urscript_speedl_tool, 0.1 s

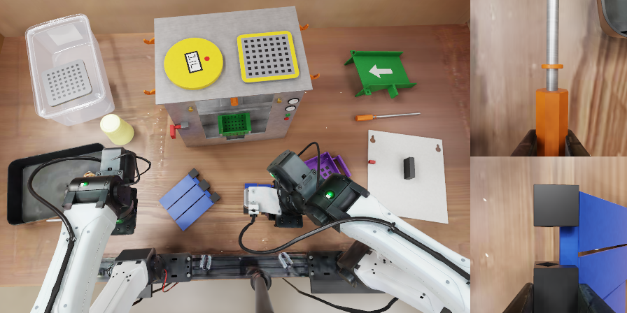R 79 674 76, -38 93 -2, 1 3 100, 24. L -283 679 58, -31 95 -8, -6 6 100, 15. Camera 783, -1 96 30, 100 1 0

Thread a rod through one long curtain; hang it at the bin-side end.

speedl(in_tool([0.035, 0.089, -0.088, -0.31, 0.19, -0.61]), a=5) # right
rq_move(255) # right
speedl(in_tool([0.021, -0.043, -0.099, -0.17, -0.01, 0.65]), a=5) # left
rq_move(255) # left
